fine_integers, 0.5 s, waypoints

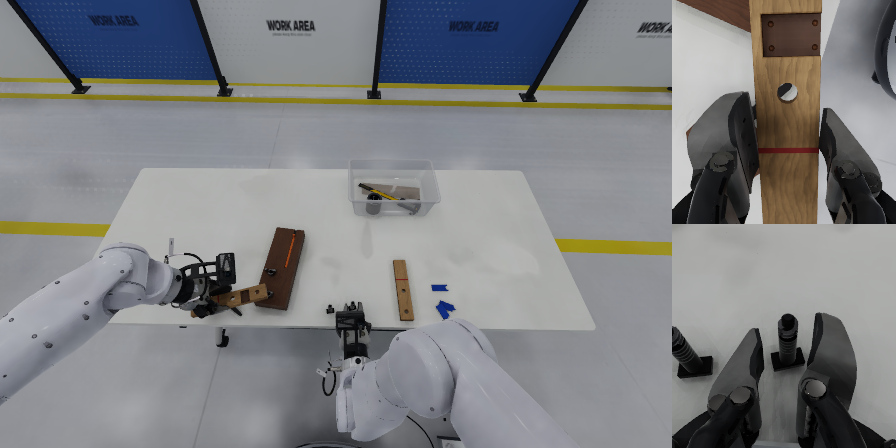R 423 -21 30, 97 7 -24, 8 -100 0, 30. L 403 297 122, 13 -45 -88, -96 -30 1, 39. Camera 174 14 808, 56 2 -83, 3 -100 -1
42349,-2076,3017,-24341,-947,-19132,3048,40311,29667,12200,22516,-16588,5531,3857

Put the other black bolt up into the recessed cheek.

42325,-1910,2974,-24356,-953,-19091,0,40286,29669,12176,22524,-16587,5544,0
